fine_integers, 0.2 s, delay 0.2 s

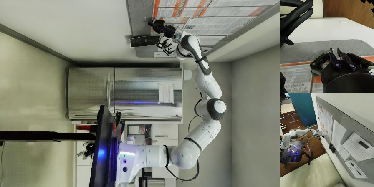R 790 203 1193, 35 22 -91, -39 92 7, 26. Camera -6 850 1141, 41 -91 -1, 1 -1 100
79029,20312,119287,-5258,26889,2159,2572

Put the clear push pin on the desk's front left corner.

80390,20902,117066,-5108,26564,2105,2595
